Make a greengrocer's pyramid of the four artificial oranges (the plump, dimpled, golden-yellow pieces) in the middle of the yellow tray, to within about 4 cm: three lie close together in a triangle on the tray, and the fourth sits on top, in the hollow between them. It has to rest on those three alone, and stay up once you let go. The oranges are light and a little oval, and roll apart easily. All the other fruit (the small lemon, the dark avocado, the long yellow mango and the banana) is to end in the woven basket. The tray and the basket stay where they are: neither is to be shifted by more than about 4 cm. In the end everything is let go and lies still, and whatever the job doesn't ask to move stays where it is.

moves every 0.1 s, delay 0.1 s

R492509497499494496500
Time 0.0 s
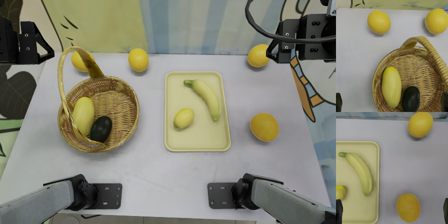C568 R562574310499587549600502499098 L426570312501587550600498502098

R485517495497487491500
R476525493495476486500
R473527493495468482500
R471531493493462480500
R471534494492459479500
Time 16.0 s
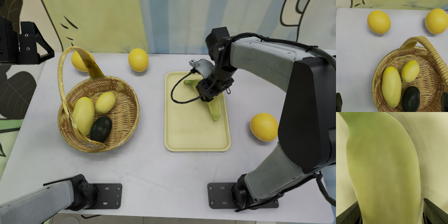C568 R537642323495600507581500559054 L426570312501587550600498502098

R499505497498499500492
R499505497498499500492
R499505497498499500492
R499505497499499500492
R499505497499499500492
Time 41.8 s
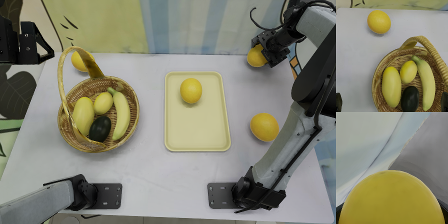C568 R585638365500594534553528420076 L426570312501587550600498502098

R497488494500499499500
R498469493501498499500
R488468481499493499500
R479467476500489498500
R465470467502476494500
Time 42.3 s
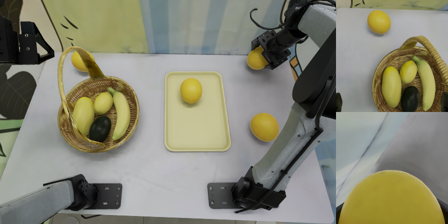C568 R583636361498596529554525420076 L426570312501587550600498502098

R452478457502466491500
R446482449501458490500
R446482445501455490500
R449482442501453490500
R449484441502451491500
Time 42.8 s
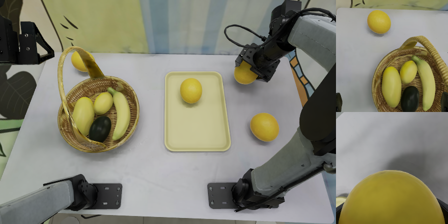C568 R562631337493597524587517453076 L426570312501587550600498502098

R450489442502452491500
R451493443502453492500
R456496449502458492500
R462497455502463493500
R469500467503470495500
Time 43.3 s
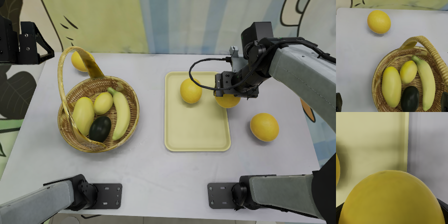C568 R543629314489598519599510508076 L426570312501587550600498502098

R475503475504476496500
R485512484502484497500
R493519490500490498500
R498510496501495499500
R499501499501497500500
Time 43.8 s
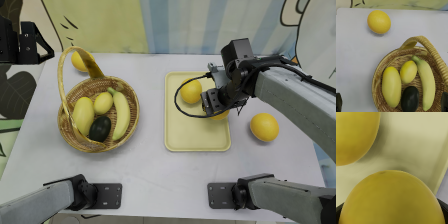C568 R537633307488598518596507526076 L426570312501587550600498502098

R498496501
R498496501
R498496502
R498496502
R499496501
R499496502
R498496502
R498496501
R499496502
R499496502
R499496502
R499496502
R499496501
R499496502
R499496502
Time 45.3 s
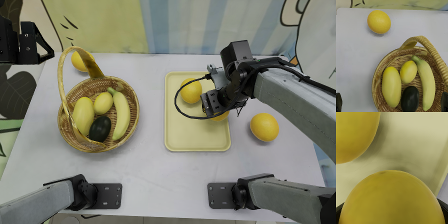C568 R537634307488598518596507527076 L426570312501587550600498502098

R499496502
R499496502
R499496502
R499496502
R499496502
R499496502
R499497501
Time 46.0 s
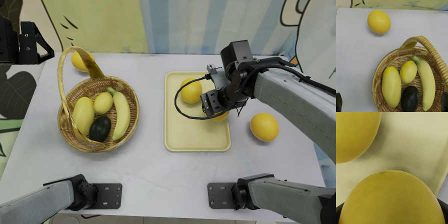C568 R537634307488598518596507528076 L426570312501587550600498502098

R499498501
R499499501
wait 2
R497505502
R494510503499501499500
R493515502
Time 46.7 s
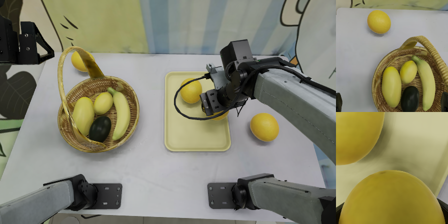C568 R536633308487597520595506530076 L426570312501587550600498502098

R494520499496502499500
R498521497496503499500
R501522494495503499500
R502517493496503500500
R502511493496503500500
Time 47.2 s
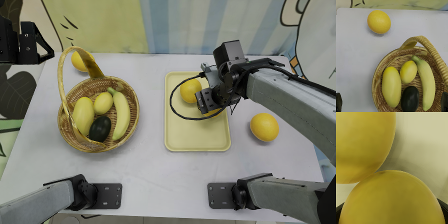C568 R534636311487597522595506531076 L426570312501587550600498502098

R502509493496503500523
R502509494496503500523
R502509494496503500512
R502509493496503500500
R503509494496503500500
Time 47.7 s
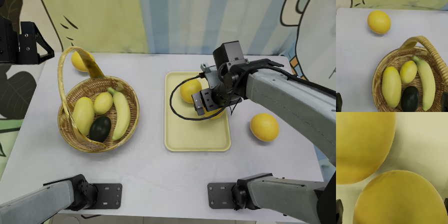C568 R534636311487597522595506531098 L426570312501587550600498502098

R503509494496503500500
R505494494497503500500
R507479494499503500500
R511464491
R514454493503502499500
R529466476499502495500
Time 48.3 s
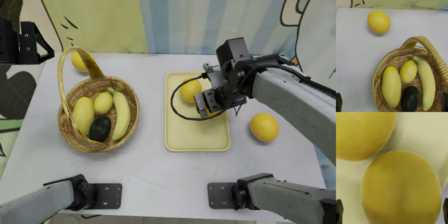C568 R536627305488597519595506530098 L426570312501587550600498502098

R541482462495501491500
R549490470495502489500
R550493484496501487500
R557499488494501484500
R563497488494501482500
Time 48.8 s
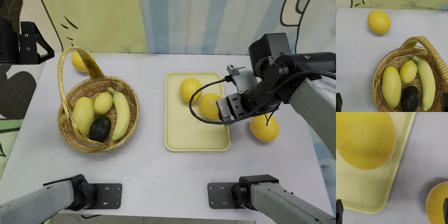C568 R551619295498599515596498527098 L426570312501587550600498502098

R562495488494501482500
R557495487494500484500
R542506487494499488500
R530518487493498492500
R515516492495498496500
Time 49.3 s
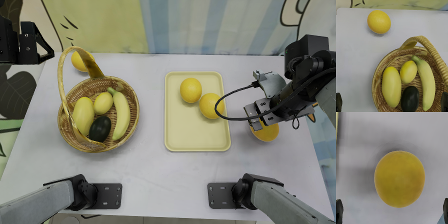C568 R571618292517598509595482524098 L426570312501587550600498502098

R505514491494499499500
R502509494495500500500
R502509494496501501500
R502509494496501501500
R502509494496501501500
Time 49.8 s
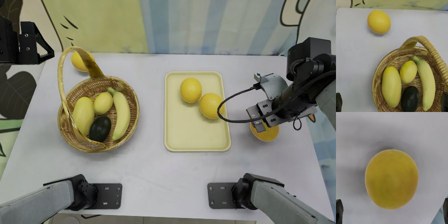C568 R573620291519598509594480527098 L426570312501587550600498502098

R502509494496501501500
R502509494496502501500
R502509494496502501500
R502509494496502501500
R502509494496502501500
R502509494496502501500
R502509494496502501500
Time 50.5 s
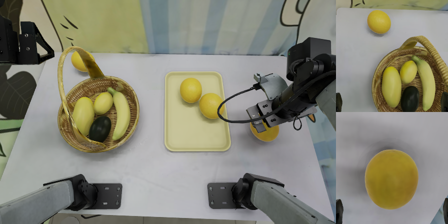C568 R573620291519598508594480527098 L426570312501587550600498502098

R501509494496502501500
R500507495497501500500
R500504497
R500503498
R500503498
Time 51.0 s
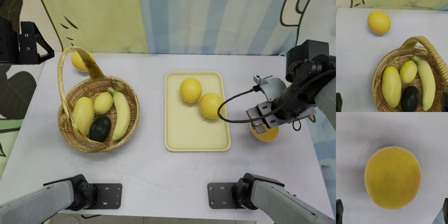C568 R573621290518598506594481527098 L426570312501587550600498502098

R500503498
R500503498
R500503498
R500502499
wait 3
R503516499499500501500
R506532497498501502500
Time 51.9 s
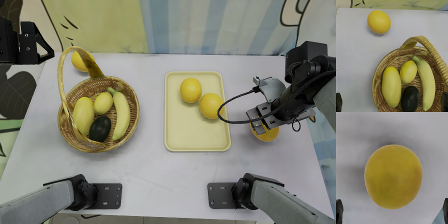C568 R574623291519598506594480527098 L426570312501587550600498502098

R506542495496500502500
R505543495497499503500
R504534497498498502500
R502526496498498502500
R501512499
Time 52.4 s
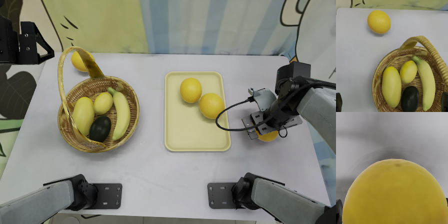C568 R576638290519598504595481525098 L426570312501587550600498502098

R501503500500499501500
R500499502501499501495
R500498502501499501495
R500498501501499501492
R500498502501499501492
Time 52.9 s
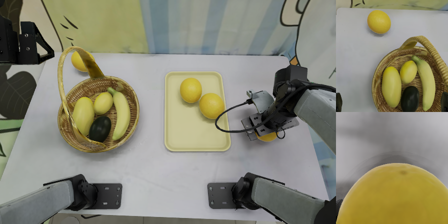C568 R577640289518598503595482526091 L426570312501587550600498502098

R500498502501499501492
R500498502501499501492
R500498502501499501492
R500498502501499501492
R500498502501499501492
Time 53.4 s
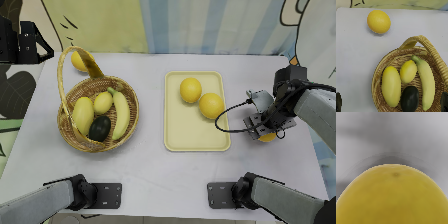C568 R577640289518598503595482526078 L426570312501587550600498502098

R500498502501499501492
R500498502501500501492
R500498502501500501495
R500498502501500500506
R500482505503500500500
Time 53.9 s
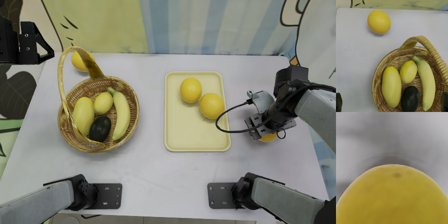C568 R577640289518598503595482527075 L426570312501587550600498502098

R500466508505500499500
R492456512507503500500
R484454517509506501500
R465462513508514504500
R450468510508521506500
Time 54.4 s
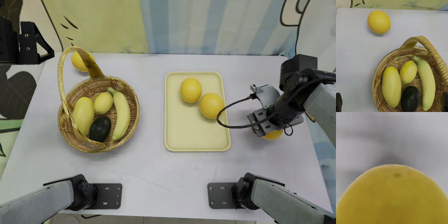C568 R574630289517598503595483526075 L426570312501587550600498502098

R443470509509527508500
R441469507509532509500
R440472505507535508500
R439476503505536508500
R437483503504536508500
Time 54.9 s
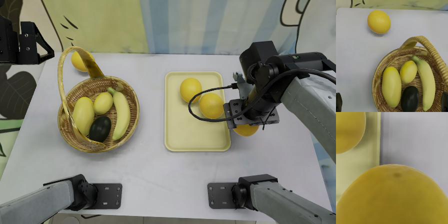C568 R550621289511599503599489503075 L426570312501587550600498502098

R434488502503537508500
R434498510503536508500
R435506518503536509500
R444516525502533508500
R452520527501530507500
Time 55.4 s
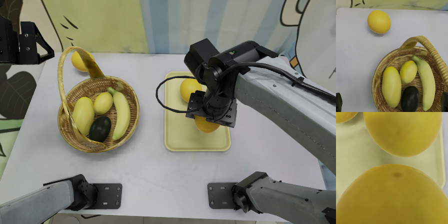C568 R521623294503600503594498465075 L426570312501587550600498502098

R465523522500524505500
R472524517499519504500
R484523507499512502500
R492523498498508501500
R498511497499505500500
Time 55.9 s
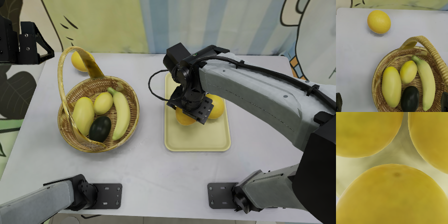C568 R512633302499600503584502447075 L426570312501587550600498502098

R500502498500503499500
R499498501
R499498501
R499498501
R498498500
R498498500
R499498501
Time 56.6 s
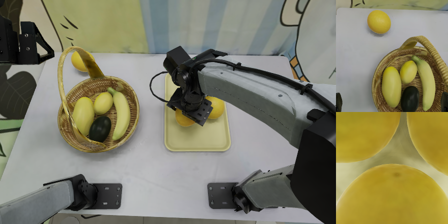C568 R512635301499600502583502444075 L426570312501587550600498502098

R499498501
R499498501
R499498500
R499498501
R499498501
R499498500
R499498501
R499498501
R499498501
R499498500
R499498501
R499498501
R499498500
R499498501
R499498500
R499498501
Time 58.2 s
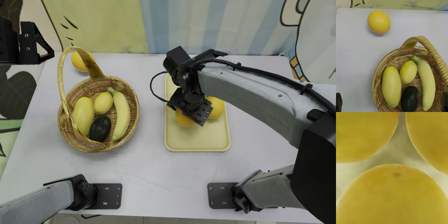C568 R512635301500600502583502444075 L426570312501587550600498502098

R499498501
R499498501
R499498501
R501505500500500499500
R503512499499500498500
R504517498
R506520495498500498500
R506519494497500498500
R505517495497500498500
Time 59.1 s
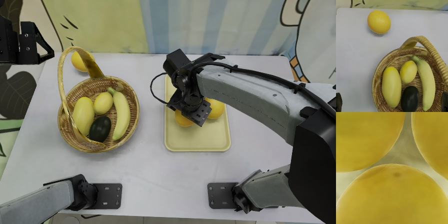C568 R512638302499600504583503444075 L426570312501587550600498502098

R503510497498500499500
R501504498499500499500
R501503498499500499524
R501503498499500499524
R501503498499500499513
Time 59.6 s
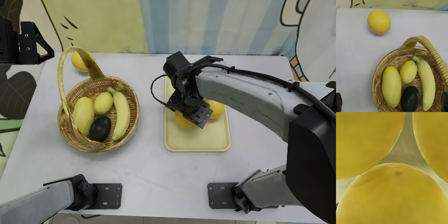C568 R512639302500600503583502444092 L426570312501587550600498502098

R501503498
R501503498
R501503498
R500488500500500500500 L489500503
R499474501502500501500 L477499507500500499500
R502458506504499501500 L474504518499495496500
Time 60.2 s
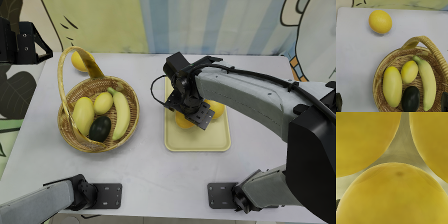C568 R513639301501600501583500444098 L424570312500587550600498504098

R503445513508498503500 L479508527499492493500
R516437517513493503500 L486521542496483489500
R528436518516488502500 L488530554494473487500
R543435519518483500500 L491543558492466485500
R549434519520479498500 L494552556491463486500
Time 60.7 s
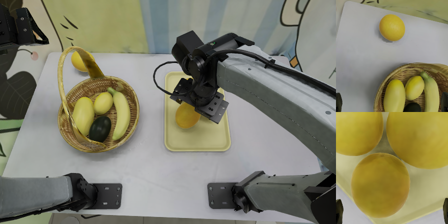C568 R519620302501600508585504447098 L416580327501590543597488522098

R550434517520476497500 L498562546490462489500
R549433514519474496500 L502570538489463490500
R547433513519473495500 L504568533490466492500
R546434511519473494500 L502563531491468493500
R541439509517473493500 L500551529493472496500
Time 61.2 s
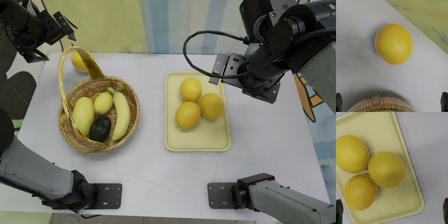C568 R544595307502595532595509469098 L417608348499595531575480564098

R537442508516474493500 L499542527495475497500
R530453509513476493500 L499533522497481499500
R526461510511478494500 L498528517499486500500
R519470509508481496500 L498514508500492500500
R515474508506485497500 L498504502500495500500
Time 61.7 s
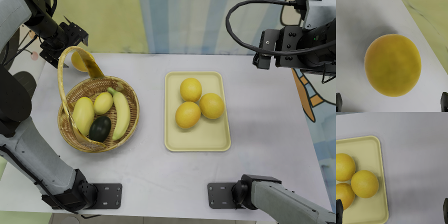C568 R560579310502589545599503490098 L417622354497597525558481579098

R506481504505488499500 L499502499
R501487501505492499500 L499502499
R498491499504494500500 L499502499
R498491499503496500500 L499502499
R498492499503497501500 L499502499
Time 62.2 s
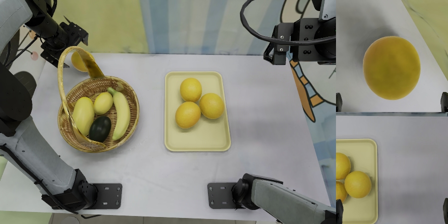C568 R563577311501589546600501497098 L417622354497597525557481580098

R498491499503497501500 L499502499
R498491499503497501500 L499502500
R498491499503497501500 L499502500
R498491500504498501500 L499502500
R498491500504498501500 L500502500
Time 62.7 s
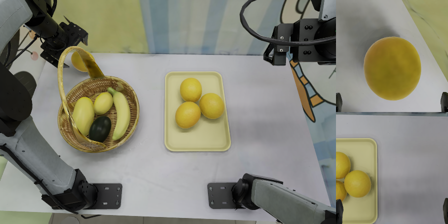C568 R562577311501589546600501498098 L417622354496597525556481581098

R498492500503498501500 L500502500
R498492500503498501500
R499492500503498501500 L500502500
R499492500503498501500 L500502500
R499492500503499501500
R499492499503499501500 L501502500
R499493499503499501500 L501502500
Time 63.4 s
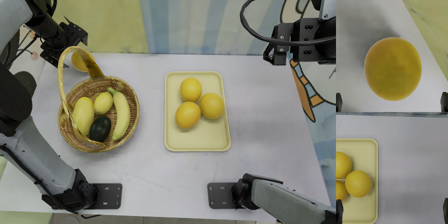C568 R562576311500589546600501499098 L417622354495597525556482581098

R499493499503499501500
R499493499503499501500
R499493499503499501500
R499493499503499501500
R499493499503499501500
R500493500
R500495500
R500497500
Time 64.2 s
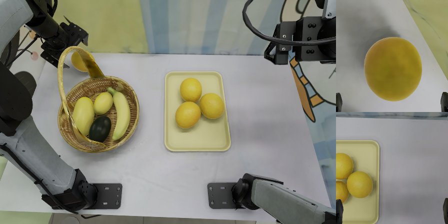C568 R562575311499588548600502499098 L417622354495597525556482581098

hold
hold
L500512507498500502500
L501525515497500505500
L500536517496500505500
L498537517497500504500
